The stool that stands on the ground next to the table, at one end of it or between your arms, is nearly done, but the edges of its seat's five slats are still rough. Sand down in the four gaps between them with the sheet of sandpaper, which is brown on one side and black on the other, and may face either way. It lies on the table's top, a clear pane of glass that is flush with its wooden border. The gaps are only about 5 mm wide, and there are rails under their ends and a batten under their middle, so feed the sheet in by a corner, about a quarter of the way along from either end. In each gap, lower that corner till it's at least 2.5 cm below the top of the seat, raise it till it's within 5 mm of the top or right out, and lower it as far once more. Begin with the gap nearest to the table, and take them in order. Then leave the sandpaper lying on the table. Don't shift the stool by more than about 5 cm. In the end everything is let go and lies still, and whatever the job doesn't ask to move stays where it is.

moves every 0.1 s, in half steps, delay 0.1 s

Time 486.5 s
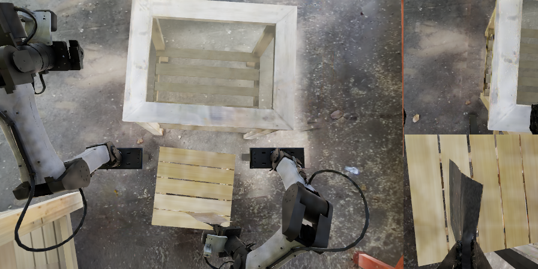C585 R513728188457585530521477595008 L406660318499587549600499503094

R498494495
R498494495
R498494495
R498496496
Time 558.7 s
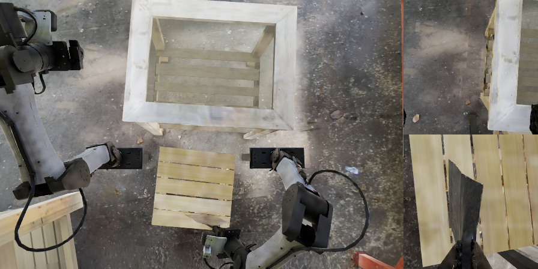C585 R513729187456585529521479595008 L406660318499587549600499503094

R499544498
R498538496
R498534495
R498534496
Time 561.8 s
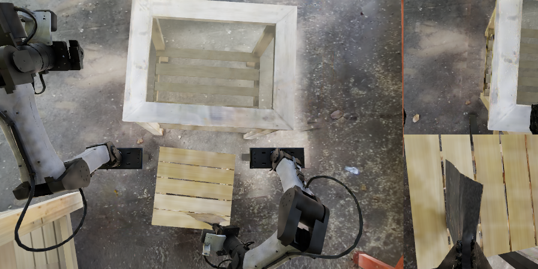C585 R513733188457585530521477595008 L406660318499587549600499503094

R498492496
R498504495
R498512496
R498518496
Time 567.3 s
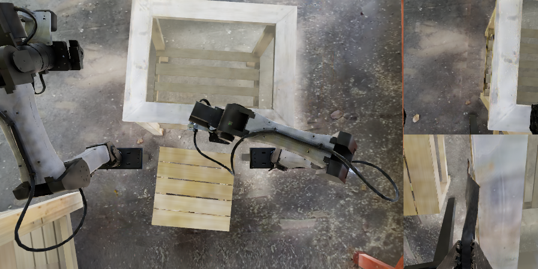C585 R513705278497600506515495599008 L406660318499587549600499503094

R498480549490490498492
R498486545491486500492
R500490548489486500492
R497496567488490499492
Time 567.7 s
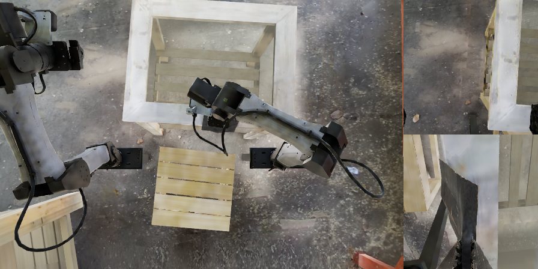C585 R513706289500600504514496599008 L406660318499587549600499503094

R497504576491492500492
R495508572493490503492
R494508569495488504492
R489510573497488508492
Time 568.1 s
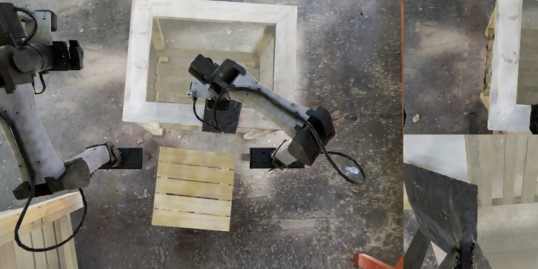C585 R515710303505600500515500599008 L406660318499587549600499503094

R482516578499490512492
R482516576501490513492
R478522578501492513492
R475524581504490514492
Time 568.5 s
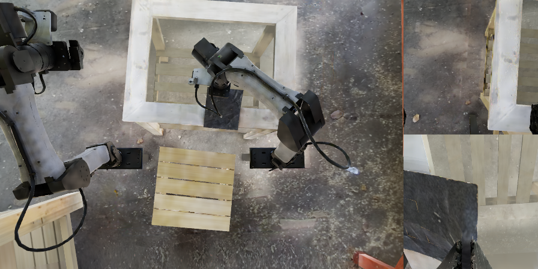C585 R516716314506600498514501599008 L406660318499587549600499503094

R474522575504492514492
R477526576504492514492
R476524574503492512492
R478520567503492512492
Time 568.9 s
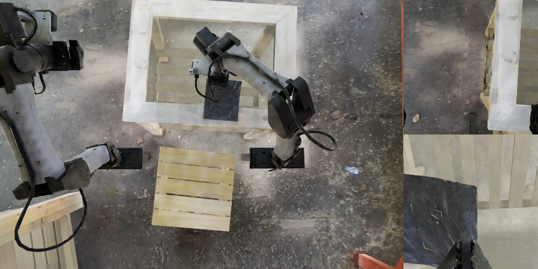C585 R515723324505600498513501599008 L406660318499587549600499503094

R478518558503494512492
R480512548503494512492
R481508546503494512492
R481504541503494512492
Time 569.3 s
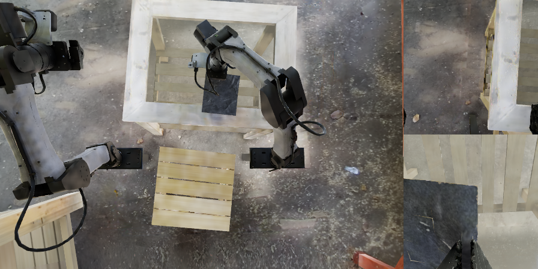C585 R515729331505600498512501599008 L406660318499587549600499503094

R482500532503494512492
R482500523503496512492
R481500517503496512492
R482504514502496510492
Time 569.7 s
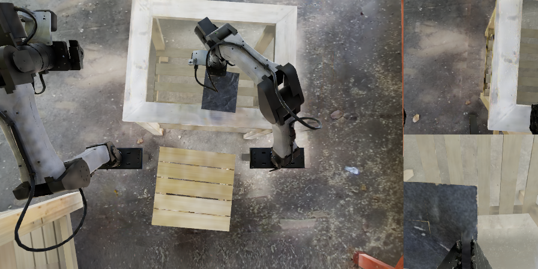C585 R515730334504600499512500599008 L406660318499587549600499503094

R485510511500496509492
R486512508500496509492
R487512506500496509492
R489508505500496509492
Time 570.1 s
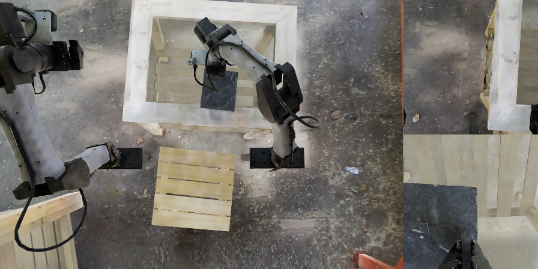C585 R514732335503600500512499599008 L406660318499587549600499503094

R490504502497496508492
R492502501497496508492
R492502501497498508492
R492500501497498508492
R491500500497498508492
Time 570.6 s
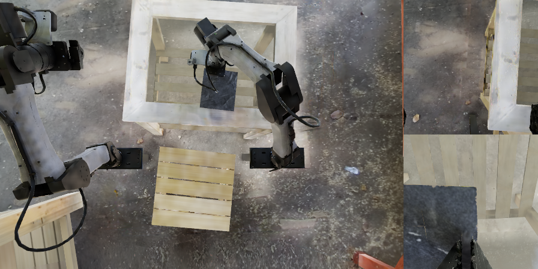C585 R514733335503600501511499599008 L406660318499587549600499503094

R493500499496498506492
R493500499
R496500500
hold
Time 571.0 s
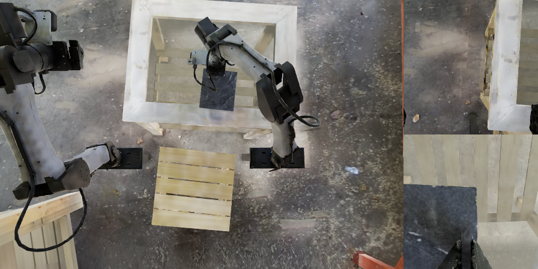C585 R513733335500600499510501599008 L406660318499587549600499503094

R499496503
R499496503
R499496503
R499496503
R499496503
R499496503
R499496503502500499514
R499496503502500499507
